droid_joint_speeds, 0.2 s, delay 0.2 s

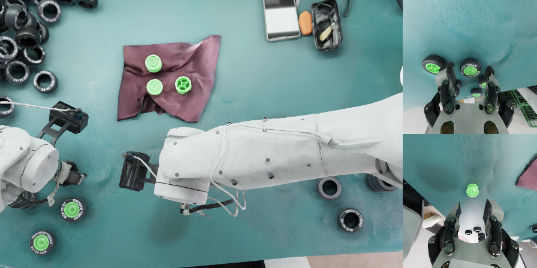R joints -9 -84 -24 -89 -12 16 67, 282 30 74, 0 0 -100, 97 -26 0, 53. L joints 32 -36 1 -94 18 14 -56, 320 295 26, 0 0 -100, -50 -87 0, 66. Camera 225 17 960, 16 -1 -99, -9 -100 0

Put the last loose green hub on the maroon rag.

[-0.23, -0.10, -0.13, 0.35, -0.09, -0.12, -0.19, 0.57, -0.19, 0.85, -0.13, -0.83, 0.07, -0.34, 0.15, 0.45]
